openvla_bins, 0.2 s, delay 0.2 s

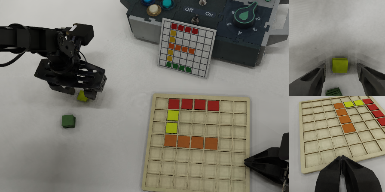R 211 134 699, -70 3 71, 35 -86 37, 0. L -144 -5 822, 14 43 89, 95 21 -25, 47. Camera 729, -14 -43 -89

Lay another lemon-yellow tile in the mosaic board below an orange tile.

128 128 128 128 128 128 0 128 128 128 128 128 129 168
